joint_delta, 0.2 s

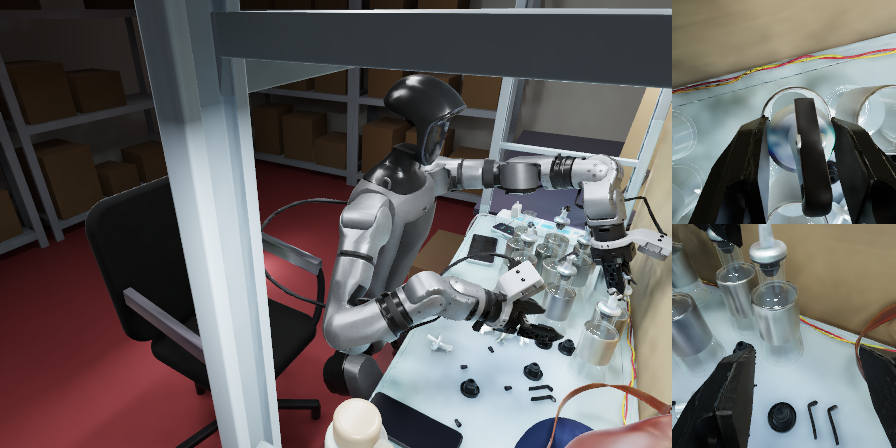R joints -21 -45 3 -40 68 49 -13, 313 -78 148, 77 55 -32, 56 -83 -6, 56. L joints -110 28 -67 68 -103 80 23, 413 85 151, 41 -10 -90, -20 -98 2, 34. Camera 307 -717 610, -48 75 -46, 84 54 0

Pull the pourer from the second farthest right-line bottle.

R462553590539393454524501 L497484498516503494511466
